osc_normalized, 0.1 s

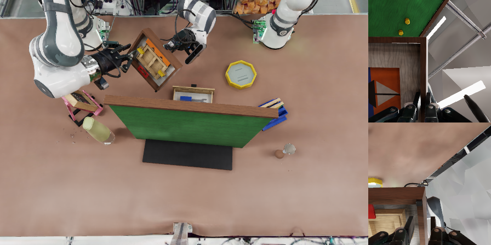R 314 -191 337, -72 57 -41, -69 -64 32, 26. L 323 -50 357, 71 -44 55, -22 61 77, 8. Camera 870 30 1042, -34 -1 -94, 0 100 -2

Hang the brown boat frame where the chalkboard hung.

[0.021, -0.015, 0.015, 0.000, 0.000, 0.000, 0.40, 0.000, 0.000, 0.000, 0.000, 0.000, 0.000, 1.00]
